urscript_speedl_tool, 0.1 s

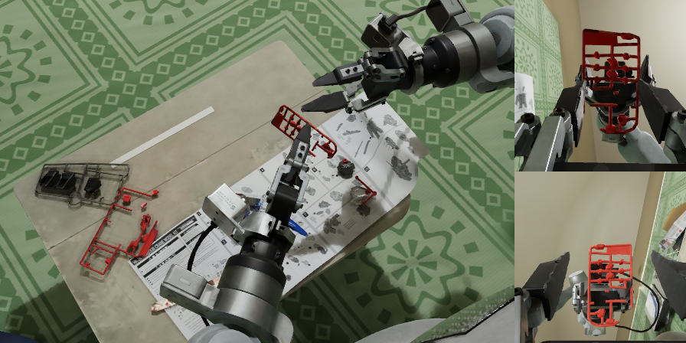R 70 718 473, -93 -9 -36, -13 99 11, 68. L 55 724 414, 32 3 95, 19 -98 -3, 43. Camera 950, 0 89 45, 100 0 0

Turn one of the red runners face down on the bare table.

speedl(in_tool([0.000, 0.000, 0.000, 0.00, 0.00, 0.00]), a=5) # right
rq_move(69) # right
speedl(in_tool([0.000, 0.000, 0.000, 0.00, 0.00, 0.00]), a=5) # left
rq_move(255) # left
